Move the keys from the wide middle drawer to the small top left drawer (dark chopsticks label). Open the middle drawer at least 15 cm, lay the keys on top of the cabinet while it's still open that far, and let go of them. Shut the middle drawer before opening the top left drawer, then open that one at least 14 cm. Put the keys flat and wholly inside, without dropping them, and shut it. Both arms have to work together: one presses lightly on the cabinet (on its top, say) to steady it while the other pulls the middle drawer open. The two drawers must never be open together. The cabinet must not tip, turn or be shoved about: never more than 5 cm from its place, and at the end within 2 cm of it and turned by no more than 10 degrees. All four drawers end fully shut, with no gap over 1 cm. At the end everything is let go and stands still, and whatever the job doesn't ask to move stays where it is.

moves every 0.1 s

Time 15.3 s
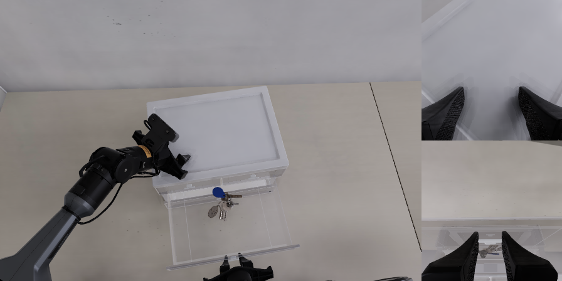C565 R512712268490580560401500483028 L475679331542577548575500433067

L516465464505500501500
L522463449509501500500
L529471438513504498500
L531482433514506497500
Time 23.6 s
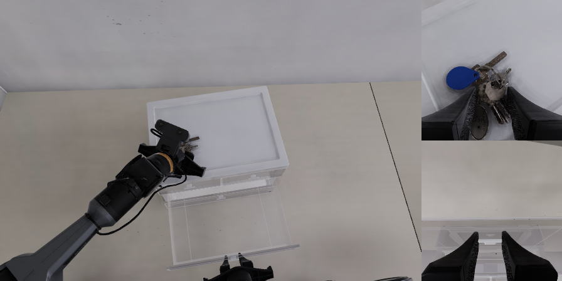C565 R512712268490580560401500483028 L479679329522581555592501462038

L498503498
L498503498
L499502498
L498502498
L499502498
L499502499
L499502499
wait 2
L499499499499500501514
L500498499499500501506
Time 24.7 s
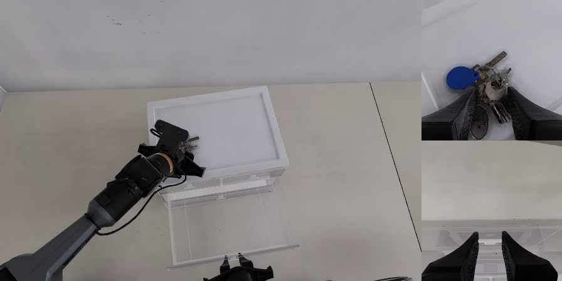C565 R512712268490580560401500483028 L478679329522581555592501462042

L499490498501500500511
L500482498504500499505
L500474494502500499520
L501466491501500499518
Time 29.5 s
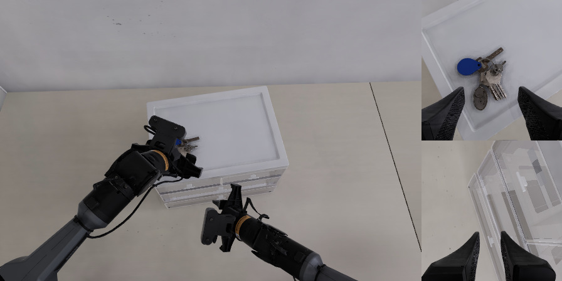C565 R499700299451573547522458588025 L477669323519585549593501463067

R493493498479530534495
R493492499479530534500
R494492499478529534500
R494492500478528534500
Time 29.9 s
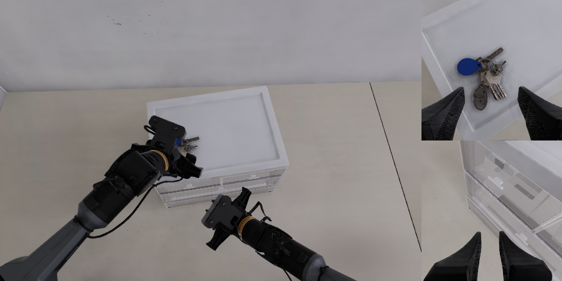C565 R497699299444567548556487582022 L477669323519585549593501463067

R495492500478528534500
R495491501478528534500
R496490501477527534500
R496490501477526534500
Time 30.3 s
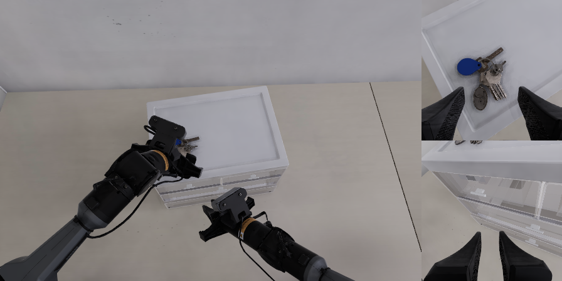C565 R495697300437558551576535554022 L477669323519585549593501463067

R495490501477525534500
R495490500477524535500
R495491500478523534500
R495491499477522535500
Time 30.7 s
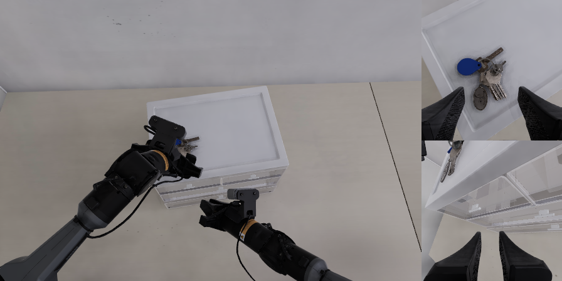C565 R493693301433548556567571519022 L477669323519585549593501463067

R496492500476522535500
R496493500476522535500
R496494500476521535500
R497494500476521535500
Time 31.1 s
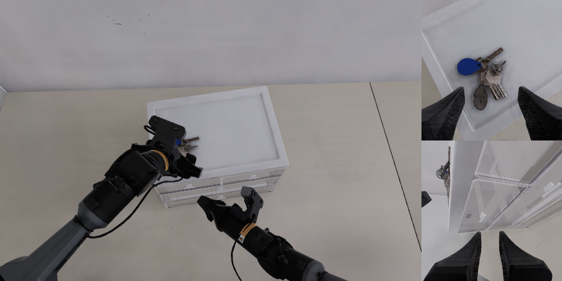C565 R491690301431538561536592483022 L477669323519585549593501463067

R499496500479517530500
R500497500483514525500
R500499499490508515500
R501501499495504508500
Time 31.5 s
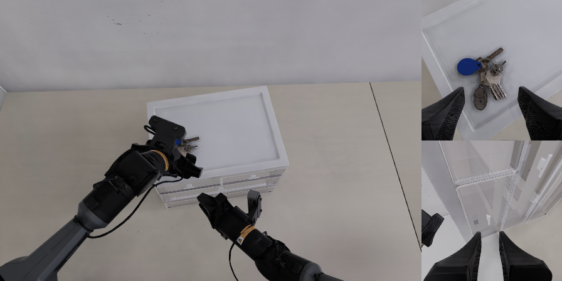C565 R491688302431533564510593463022 L477669323519585549593501463067

R501502498498502503500
R501503498
R501503498
R501503498
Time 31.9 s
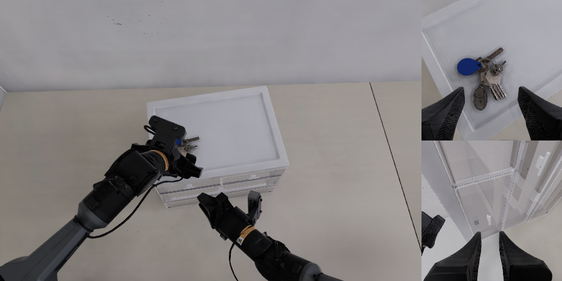C565 R491688302431532565507592462022 L477669323519585549593501463067

R501503498
R501502499
hold
hold
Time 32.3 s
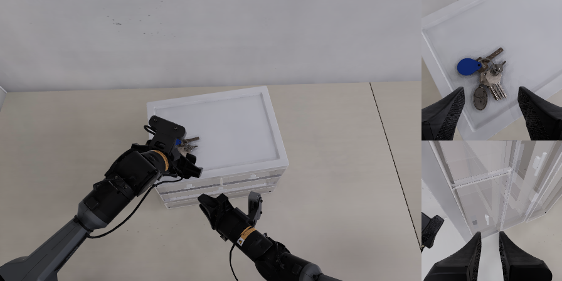C565 R491689301431532565507592461022 L477669323519585549593501463067

hold
R494502506
R488505511
R481505518
R476502522
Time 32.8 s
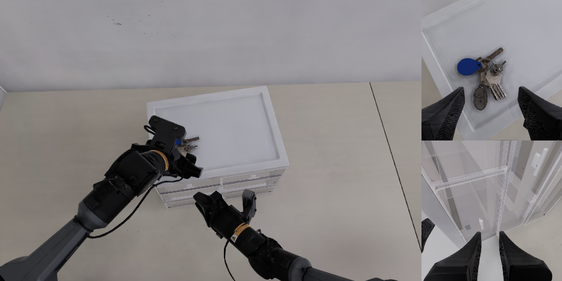C565 R487693304432534565508591460022 L477669323519585549593501463067

R480500520
R485499516
R489498513
R490498511
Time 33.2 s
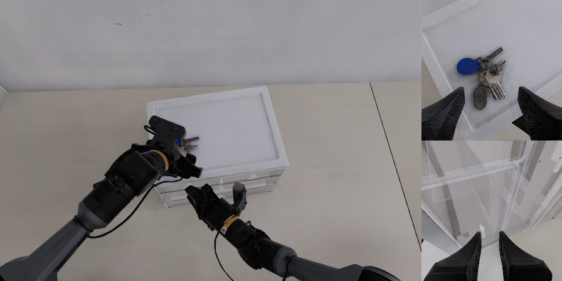C565 R482694309431533565508592461022 L477669323519585549593501463067

R493499510
R496499508
R498499506500500501478
R499499505500500501478
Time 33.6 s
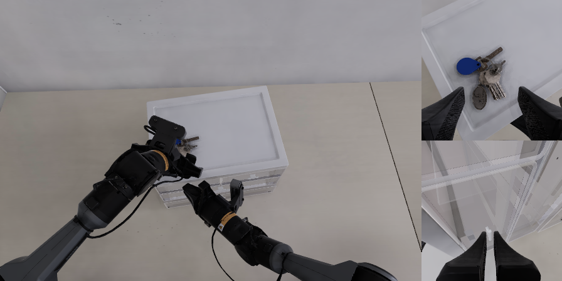C565 R480692310431530565506593463007 L477669323519585549593501463067

R500504503498500499492
R500505502498500499494
R500505502498500499494
R500505502498500499494
R500505502 L501508503498500501500
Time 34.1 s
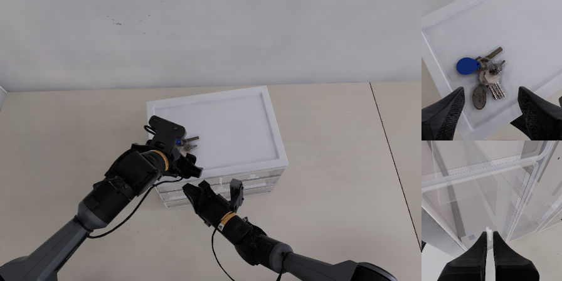C565 R480692310431530565506593463007 L477669323519585549593501463067

R500505502 L502516506496501502500
R502505492 L504522509495501502500
R503505482 L505527510493502502500
R506506465 L506527508494501502500
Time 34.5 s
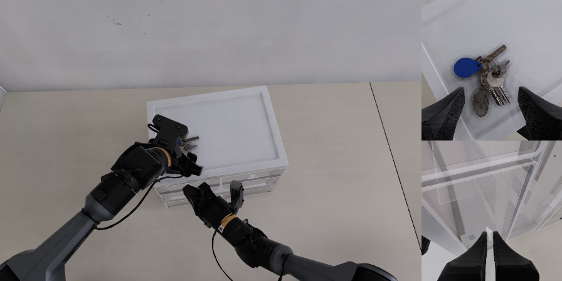C565 R481692308431530566506593464007 L477674326517587546592502462067

R508506451 L506525506495501501500
R510506443 L505522504496500500500
R510506441497500499494 L503523502497500500500
R511507440497500499494 L502519500497500500500
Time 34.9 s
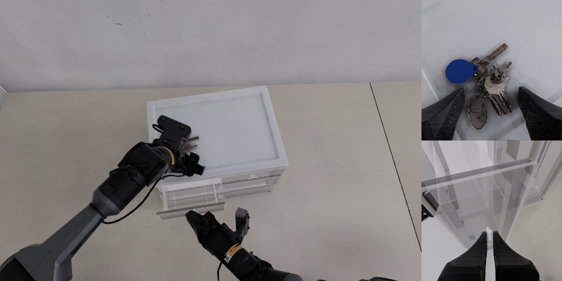C565 R484692290431529566506593464007 L478679328517588545592501461067

R511507441497500499494 L502514499
R511506442497500499494 L500514498496499502500
R510506444497500499494 L499514497496499502500
R509506455497500499494 L499514497496499502460
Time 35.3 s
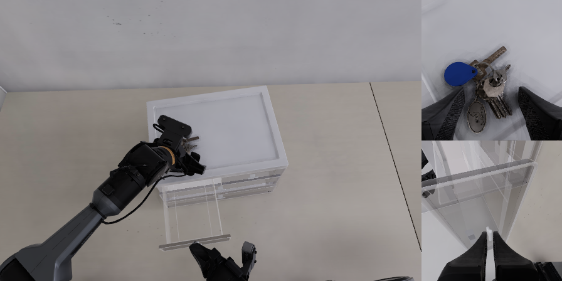C565 R486692274431529566505593465007 L478679328518587545592501461067

R508506465497500499494 L499515497496499502460
R505506480497500499494 L499514497496499502460
R503505490497500499494 L498513497496500502462
R502505496497500499494 L498513497496500502462
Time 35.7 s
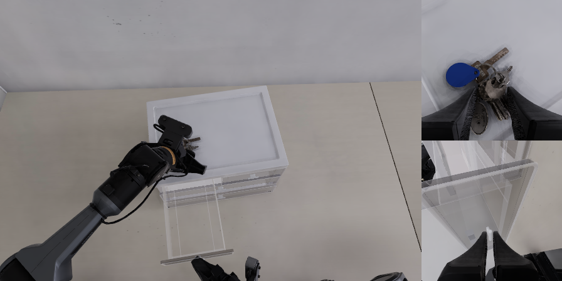C565 R488692266430529566506593465007 L479679328519587546592500461038

R502505498497500499494 L497512497496500503462
R502505498 L497512497496499503490
R502505498 L497512497496499503490
R501505498 L497512497496499503490
R501505498 L497512497496500503490
R501504498 L497512497496500503490
R501504499 L497512497496500503490
R501503499 L497512497496499502490
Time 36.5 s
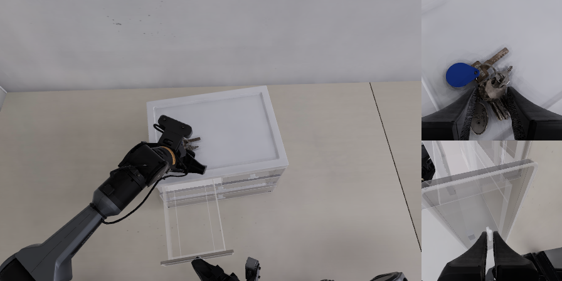C565 R488692265430529565506593464007 L479679328519587545592500461038

R501503500 L497512497496499502490
R501503500 L497512497496499503490
R501503500 L497512497496500503490
R501503500 L497512497496500503490
R501502500 L497512497496500503490
R501502500 L497503497496499502490
R501502500 L497494497497499502490
R501502500 L499482496501499501490
R501502500 L499470494506500498490
R501502500 L505465480509500497490
